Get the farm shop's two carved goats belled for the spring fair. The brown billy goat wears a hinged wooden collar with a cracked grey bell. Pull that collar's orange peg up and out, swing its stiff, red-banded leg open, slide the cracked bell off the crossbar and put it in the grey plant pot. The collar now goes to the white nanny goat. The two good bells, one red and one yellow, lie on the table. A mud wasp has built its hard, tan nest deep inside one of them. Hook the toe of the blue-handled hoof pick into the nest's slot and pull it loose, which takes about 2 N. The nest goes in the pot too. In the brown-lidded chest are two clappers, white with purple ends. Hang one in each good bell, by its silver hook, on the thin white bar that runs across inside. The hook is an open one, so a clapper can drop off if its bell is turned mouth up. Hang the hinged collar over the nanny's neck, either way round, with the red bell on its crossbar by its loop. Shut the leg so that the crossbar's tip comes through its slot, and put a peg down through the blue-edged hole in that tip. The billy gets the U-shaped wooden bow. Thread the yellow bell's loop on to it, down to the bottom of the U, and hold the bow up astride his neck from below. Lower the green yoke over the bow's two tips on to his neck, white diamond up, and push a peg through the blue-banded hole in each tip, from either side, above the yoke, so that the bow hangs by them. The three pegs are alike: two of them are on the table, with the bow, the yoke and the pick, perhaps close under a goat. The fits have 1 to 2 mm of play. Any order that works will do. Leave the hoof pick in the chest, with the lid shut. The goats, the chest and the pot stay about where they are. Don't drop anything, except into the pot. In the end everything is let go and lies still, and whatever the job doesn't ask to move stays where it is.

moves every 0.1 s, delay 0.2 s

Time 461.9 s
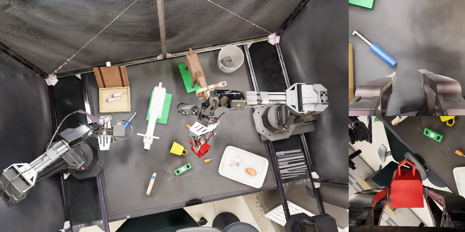C580 R527764258483568428438436455049 L433822279527596498495503600034

L488499545502495507500
L488498546501496507500
L489498545501496506500
L489499545501496506500
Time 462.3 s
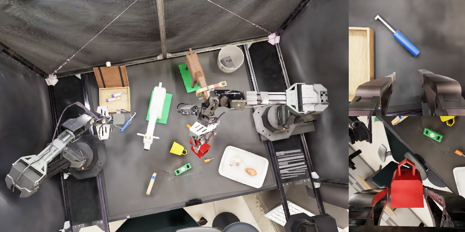C580 R527764258483568428438436455049 L428823292517599499490503599034

L489500546501496506500
L490499544501497506500
L491499540501497505500
L493498535501498504500
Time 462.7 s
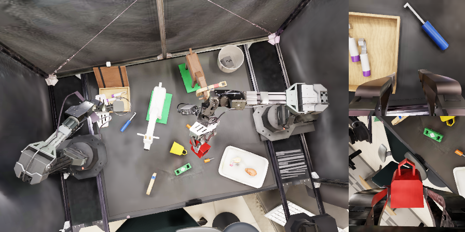C580 R527764258483568428438436455049 L424825305508600499485502599034

L494498531501497503500
L495498526501497503500
L496497523502498502500
L497496520
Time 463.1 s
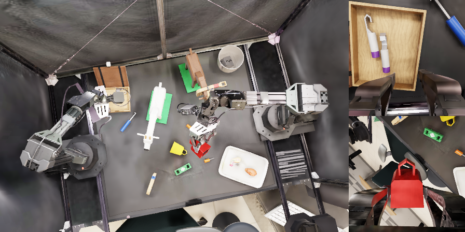C580 R527764258483568428438436455049 L421827313504600499484502599034

L497495518501498501500
L497495517
L497496516501498501500
L497496517
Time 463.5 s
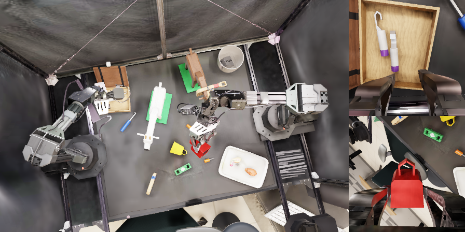C580 R527764258483568428438436455049 L420827317501600498482502598034

L498495516502498501500
L499494513
L499494510
L501494509
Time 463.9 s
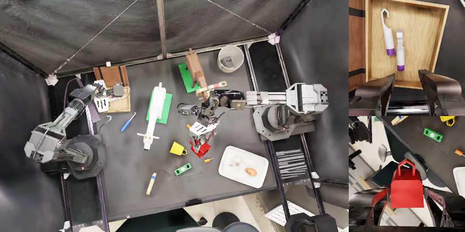C580 R527764258483568428438436455049 L419828320499600498481502598034

L501495508
L500494509
L501494508
L500495507
L500497504
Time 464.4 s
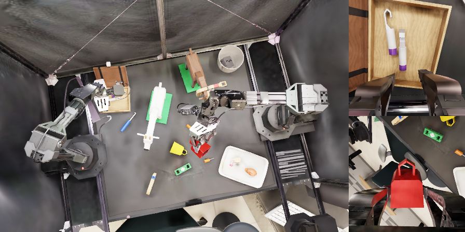C580 R527764258483568428438436455049 L419827321499600499481501598034

L499498502
hold
hold
hold
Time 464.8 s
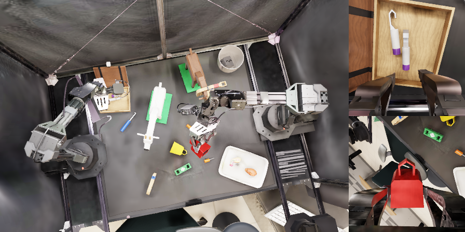C580 R527764258483568428438436455049 L419827322500600500480500598034

hold
L501503501
L501507500
L500513500
L500517499
L499518497499501500500
L498514495
L498513494
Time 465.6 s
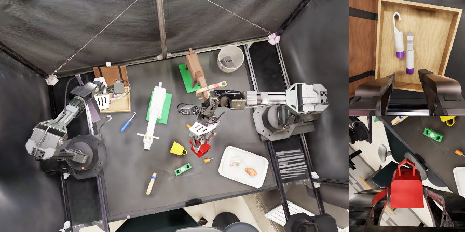C580 R527764258483568428438436455049 L420830324500600502480499598034

L498513494
L499514493
L499514493
L498511493497501501500
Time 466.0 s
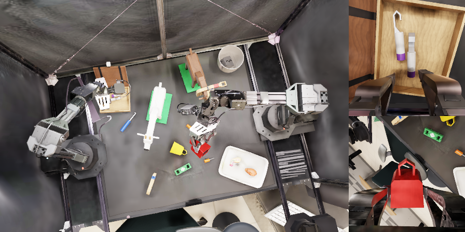C580 R527764258483568428438436455049 L420832324501600502480498598034

L498510493
L498509493
L499508493
L498506494
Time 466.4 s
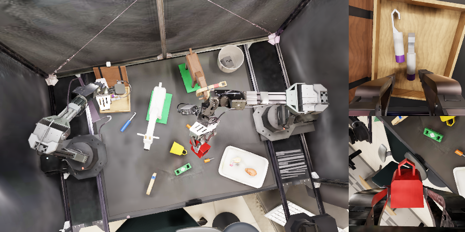C580 R527764258483568428438436455049 L420835324500600501481499598034

L498505494
L498505493
L498506492498501501495
L499504495499501501495
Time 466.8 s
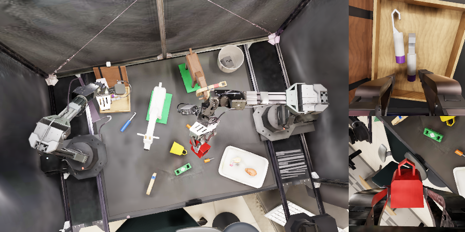C580 R527764258483568428438436455049 L420835324500600501481499598034

L499502497499501500492
L500500499500500500492
L500501499500500500492
L500500499500500500492
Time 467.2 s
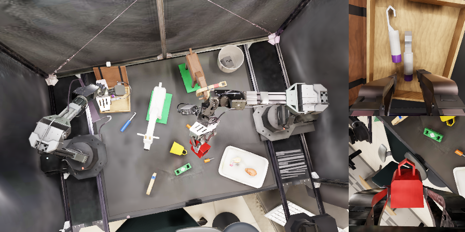C580 R527764258483568428438436455049 L419836322500600500482500598025

L501500500500500500492
L500500500500500500492
L500499501500500500492
L500499500500500500493
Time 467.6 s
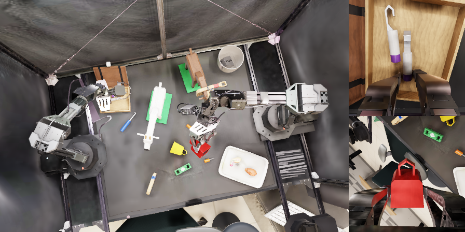C580 R527764258483568428438436455049 L419836322500600500482500598015

L500500500500500500494
L500500500500500500495
L500500500500500500495
L500500500500500500506
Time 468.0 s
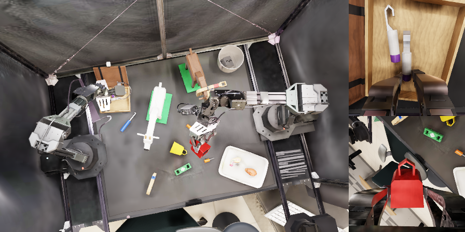C580 R527764258483568428438436455049 L419836322500600499482501598013

hold
hold
hold
hold
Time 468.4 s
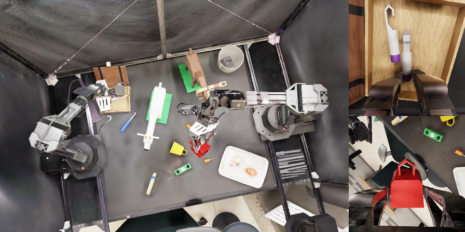C580 R527764258483568428438436455049 L419836322500600499482501598013

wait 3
R500501500501499502490 L500495500500500500490
R500500500502499504490 L501489501
R501500501504497509490 L502476501
R503501501506495512490 L504465503501501499490
R504501501506495513490 L514461503501503496490
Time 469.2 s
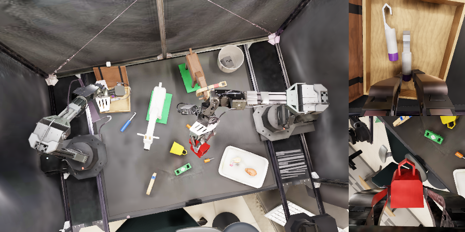C580 R526764259480568430442434453049 L419834321499600498481502598012

R505501500506495513490 L523461501500505493490
R504501499505496510490 L523469501500505493490
R503502500505496509490 L527472500499506492490
R504503500505496509490 L531471500499507490490
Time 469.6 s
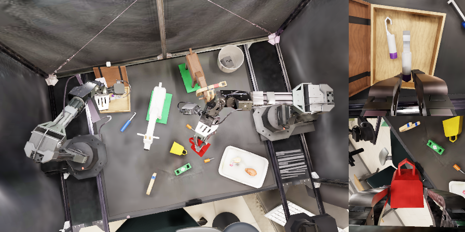C580 R527763260474569433454430446049 L422824321503600496484504599012

R503502500505496510490 L535470500499508489490
R503501500505496511490 L536470499499508489490
R503502500506495511490 L537469498499509489490
R503503499506495510490 L536470498499509489490
